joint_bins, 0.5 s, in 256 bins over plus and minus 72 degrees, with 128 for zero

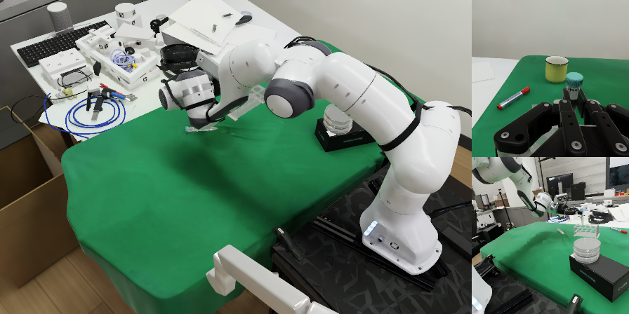R joints 22 66 -9 -66 -63 88 -48, 698 -60 170, -1 -98 -18, -100 1 1, 15. Camera -213 736 1053, 52 -43 -74, -63 -78 1

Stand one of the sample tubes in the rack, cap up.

127 136 128 136 129 128 128 1
